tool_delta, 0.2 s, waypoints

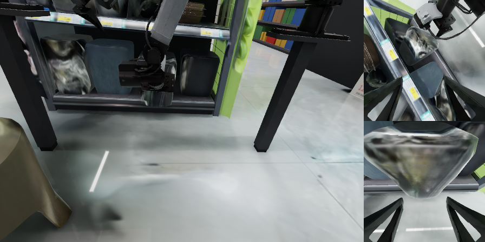R -75 259 664, -6 47 88, 100 -1 8, 84. L -228 41 642, 38 79 47, -46 61 -64, 81. Camera 385, 5 53 84, 100 -9 0

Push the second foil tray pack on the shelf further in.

R501500499501501501501 L500500500500500500501
